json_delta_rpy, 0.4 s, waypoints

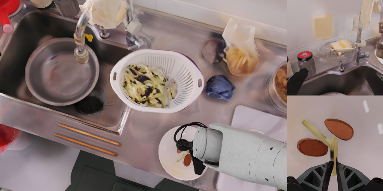R 286 -173 33, 0 0 -100, 99 12 0, 8. L 365 499 281, 83 -49 -26, -51 -86 -1, 82. Camera 173 -25 937, 27 9 -96, 31 -95 0

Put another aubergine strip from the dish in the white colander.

{"right": {"position": {"x": 57.3, "y": 36.4, "z": 119.9}, "rotation": {"roll": -0.1, "pitch": -0.4, "yaw": -0.1}, "grip": 0.07}}
